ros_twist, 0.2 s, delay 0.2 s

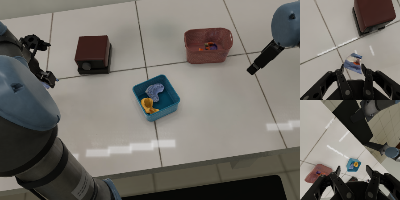R 430 -251 301, -9 42 -90, -72 60 35, 87. L 530 455 107, 11 -3 -99, -28 -96 0, 64. Camera -1 3 866, 51 6 -86, 1 -100 -6

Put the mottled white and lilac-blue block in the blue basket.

right_twist: {linear: {x: 0.000, y: 0.000, z: 0.000}, angular: {x: 0.00, y: 0.00, z: 0.00}}
right_gripper: {position: 0.088}
left_twist: {linear: {x: 0.001, y: 0.002, z: 0.001}, angular: {x: 0.00, y: 0.00, z: 0.00}}
left_gripper: {position: 0.024}
